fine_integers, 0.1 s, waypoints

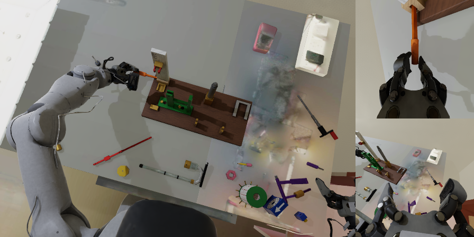R 353 -448 320, 89 37 -26, 38 -92 2, 121. L 609 301 33, 58 -51 -63, -72 3 -69, 17. Camera 242 4 1031, 21 6 -98, 26 -97 0
35337,-44762,32023,-22844,-4755,-17539,12060,60947,30100,3256,-16568,21374,-12599,1716

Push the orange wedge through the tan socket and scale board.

35337,-44762,32023,-22844,-4755,-17539,12060,60911,29481,3444,-16600,21347,-12665,0
